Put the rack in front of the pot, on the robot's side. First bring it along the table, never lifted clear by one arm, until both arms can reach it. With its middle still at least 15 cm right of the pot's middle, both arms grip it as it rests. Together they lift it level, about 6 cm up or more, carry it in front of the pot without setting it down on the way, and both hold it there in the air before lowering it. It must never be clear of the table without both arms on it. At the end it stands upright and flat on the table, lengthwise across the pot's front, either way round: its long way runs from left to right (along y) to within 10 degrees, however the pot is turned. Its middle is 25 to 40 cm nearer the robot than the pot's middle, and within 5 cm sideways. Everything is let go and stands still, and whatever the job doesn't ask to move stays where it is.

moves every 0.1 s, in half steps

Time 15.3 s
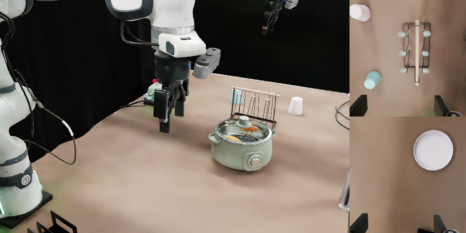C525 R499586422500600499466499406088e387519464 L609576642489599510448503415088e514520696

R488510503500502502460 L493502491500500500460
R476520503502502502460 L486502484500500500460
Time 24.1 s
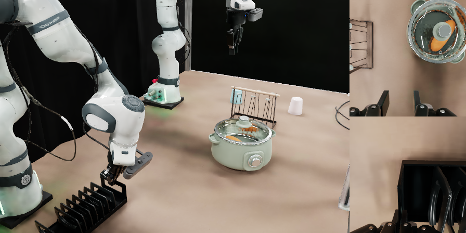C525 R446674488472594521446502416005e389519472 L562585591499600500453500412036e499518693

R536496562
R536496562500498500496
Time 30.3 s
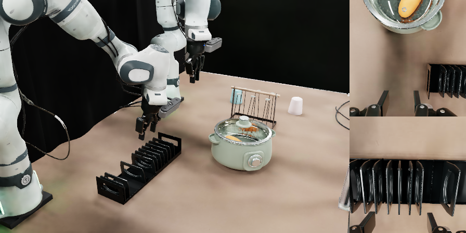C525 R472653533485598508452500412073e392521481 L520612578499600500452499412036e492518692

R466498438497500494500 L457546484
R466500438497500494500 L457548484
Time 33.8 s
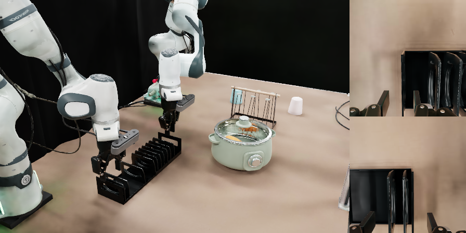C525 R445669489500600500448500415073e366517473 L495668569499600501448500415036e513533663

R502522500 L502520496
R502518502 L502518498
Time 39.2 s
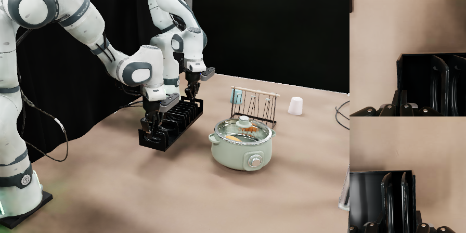C525 R479657544500600501454501411041e399523484 L522656627500600501453500412004e476519709

R510494515 L508496519
R507494511 L509496513
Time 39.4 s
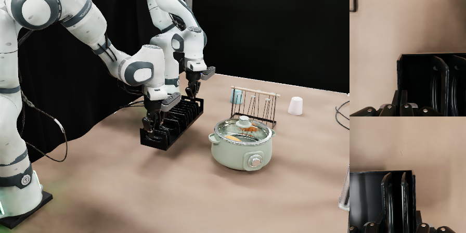C525 R480657546500600501454501411041e400524485 L523656629500600500454500411004e475519710

R507494511 L509498513
R507494513 L507498515
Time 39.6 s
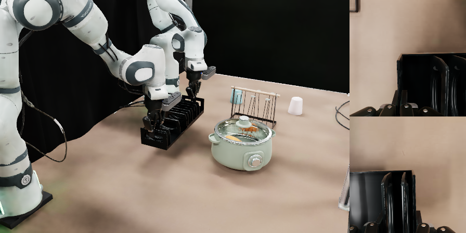C525 R480657547500600501454501411041e401524485 L524656630500600500454500411004e475519711

R507494511 L507498515
R503494506 L503498508
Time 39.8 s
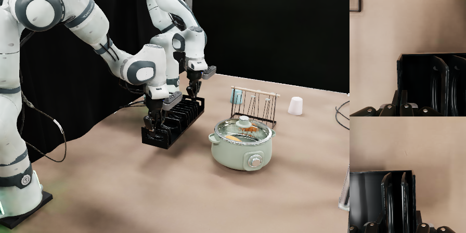C525 R481657548500600501454501411041e402525486 L524656631500600500454500411004e474519712

R502494500 L502498504
R500494498
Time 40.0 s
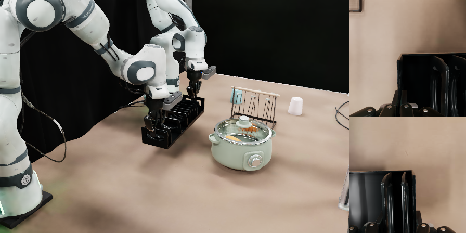C525 R481657548500600501454501411041e402525486 L524656631500600500454500411004e474519712

R500494498
R500496498
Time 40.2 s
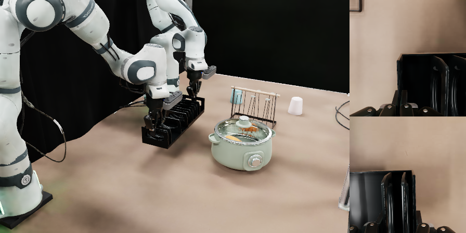C525 R481657548499600501454500411041e402525486 L524656631500600500454500411004e474519712

hold
hold
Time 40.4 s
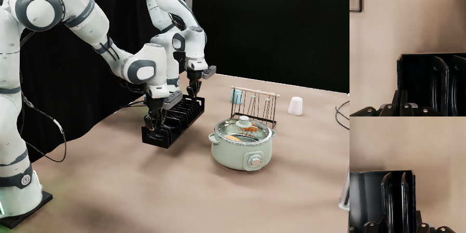C525 R481657548500600500454500411041e402525486 L524656631500600500454500411004e474519712

hold
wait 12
R500516498 L500516500
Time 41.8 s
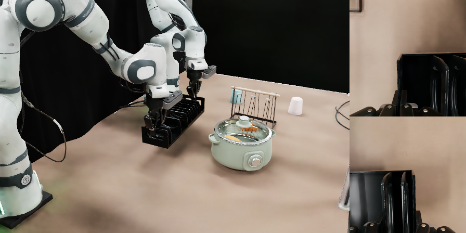C525 R481657548500600500454500411041e402525486 L524656631500600500454500411004e474519712

R500534498 L500534500
R500558498 L502558500
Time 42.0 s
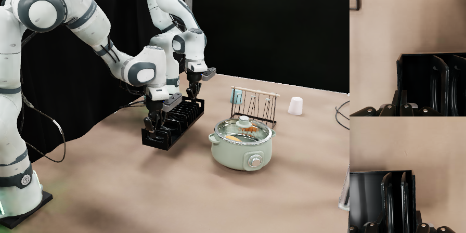C525 R481661548500600500454500411041e404526486 L524660631500600500454499411004e477518709

R502564498 L504562500
R502546498 L504544498
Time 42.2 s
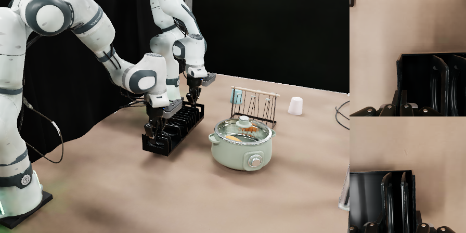C525 R481667548500600500454500411041e408528487 L524666631499600500454499411004e482518703

R500534498 L502534498
R498528498 L502528500
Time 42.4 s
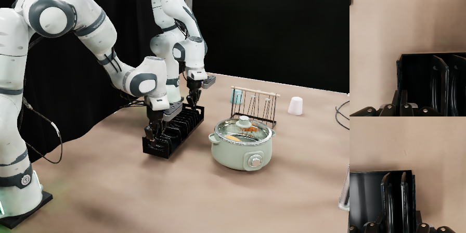C525 R481669548500600500454500411041e410529488 L524668631500600500454499411004e485517700

R498532500 L502532500
R500528500 L504528500
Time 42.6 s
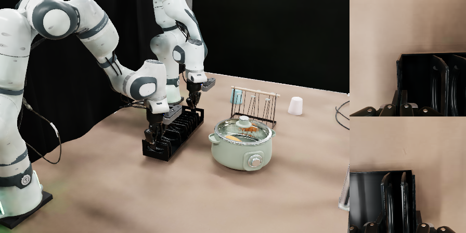C525 R481673548500600500454500411041e411530489 L524671631500600500454500411004e488517697

R500518498 L504518500
R500516500 L502516500
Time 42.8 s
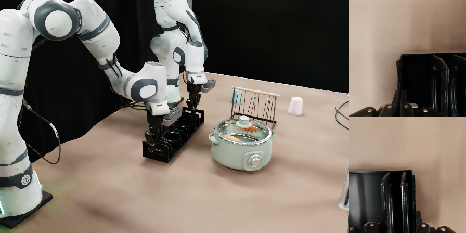C525 R481674548500600500454500411041e412531489 L524673631500600500454500411004e490518696

R498516500 L502516502
R498518500 L502518500
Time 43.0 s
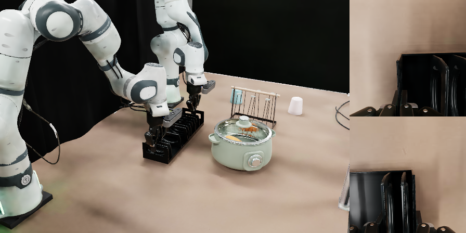C525 R481675548500600500454500411041e413532489 L524674631500600500454500411004e492518694

R500518500 L502518500
R500514500 L502514500
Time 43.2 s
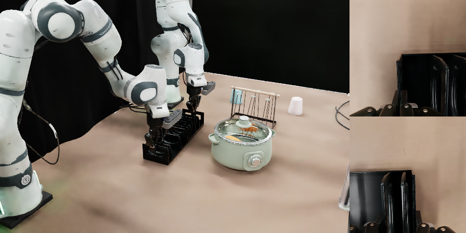C525 R481677548500600500454500411041e414532489 L524676631500600500454500411004e494518693

R498510500 L502510502
R498504500
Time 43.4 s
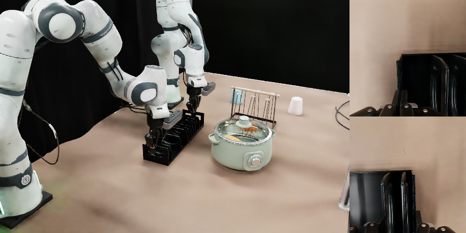C525 R481677548500600500454500411041e414532490 L524676631500600500454500411004e495518692

R498504500
R498504500
R498504500
R498504500
R498504500
R498504500
R498504500
R498504500
R498504500
R498504500
R498504500
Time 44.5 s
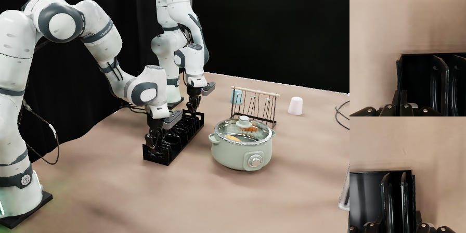C525 R481677548500600500454500411041e414532490 L524676631500600500454500411004e495518692

R498504500500498500531 L500502500500498500531
R498506500500498500531 L500504500500498500531
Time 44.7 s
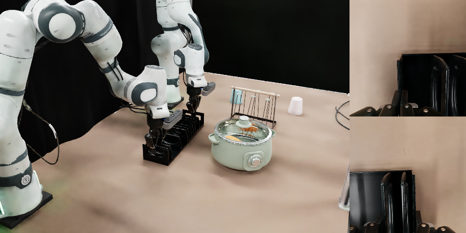C525 R481677548500600500454500411041e414532490 L524676631500600500454500411005e495518692

R498484500500498500531 L500482500500500500530
R501460508502498498523 L499460494500500500521
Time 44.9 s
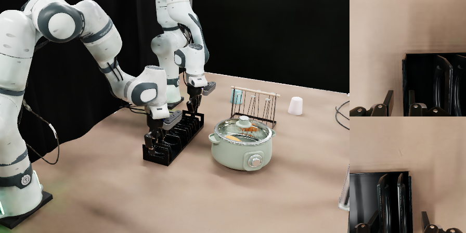C525 R481676547500600499454499411062e413532489 L525675632500600500454500411028e492518694

R499422512502498500514 L497424494500500500512
R495406510502498500506 L496406496
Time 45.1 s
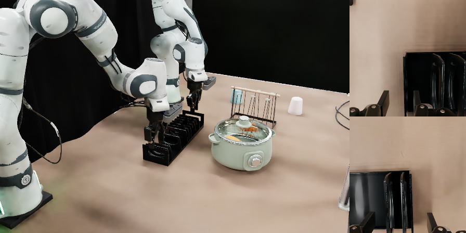C525 R481667547500600499454499411072e408528488 L525666632501600501454501411036e483518702

R497400510 L496400496
R499404508 L494402495
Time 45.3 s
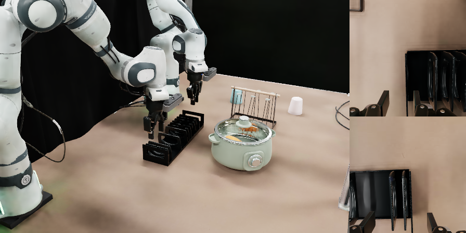C525 R481657547500600499453499411073e402525486 L525656632501600501454501411036e473519711

R499446510 L495446493
R499484512 L495484493
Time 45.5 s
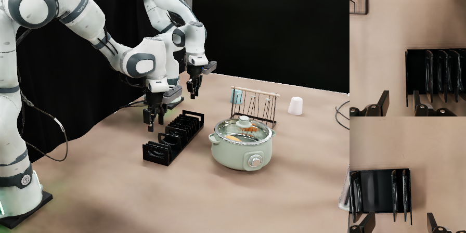C525 R481652547500600498454499411073e399523485 L525651632500600501454501411036e469521716

R499512512 L496510496
R503506512 L499502492
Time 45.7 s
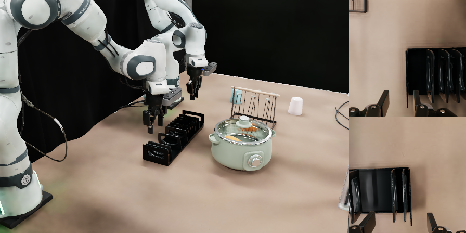C525 R481653547499600499454499411073e400524485 L525652632500600501454501411036e470520715

R503496510 L499496492
R503496510 L496500496
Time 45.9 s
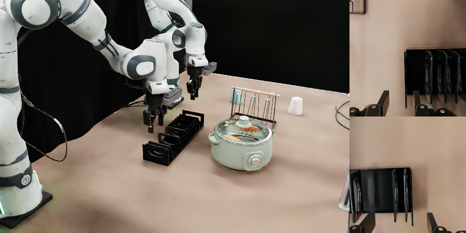C525 R481653548500600499454499411073e400524485 L525651632500600500454500411036e470521715

R501498506
hold
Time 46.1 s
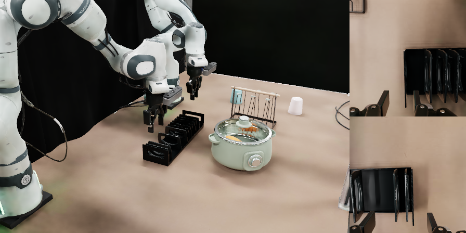C525 R481653548500600499454499411073e399524485 L524651632500600500454500411036e470521715

hold
hold
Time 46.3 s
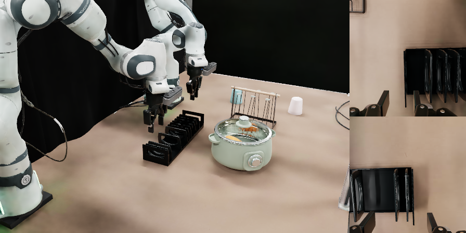C525 R481652548500600500454500411073e399524485 L524652632500600500454500411036e470520715

hold
hold
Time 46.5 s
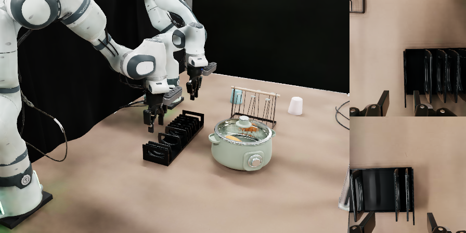C525 R481652548500600500454500411073e399524485 L524652631500600500454500411036e470520715

hold
hold
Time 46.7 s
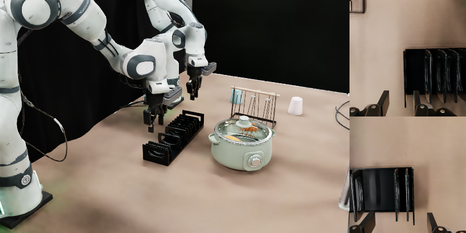C525 R481653548500600500454500411073e400524485 L524652631500600500454500411036e470520715

hold
hold
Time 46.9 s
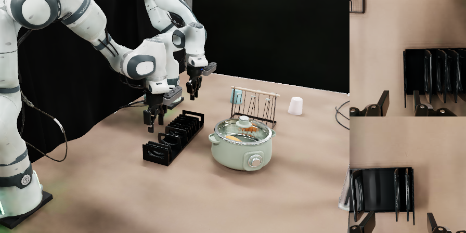C525 R481653548500600500454500411073e400524485 L524652631500600500454500411036e470520715

hold
hold
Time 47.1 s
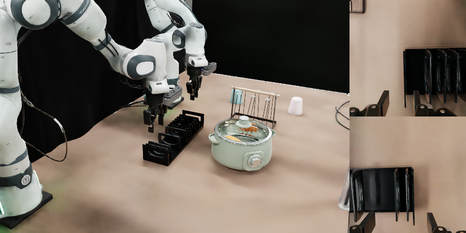C525 R481653548500600500454500411073e400524485 L524652631500600500454500411036e470520715

hold
hold
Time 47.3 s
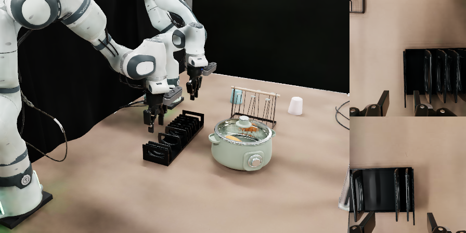C525 R481653548500600500454500411073e400524485 L524652631500600500454500411036e470520715

done
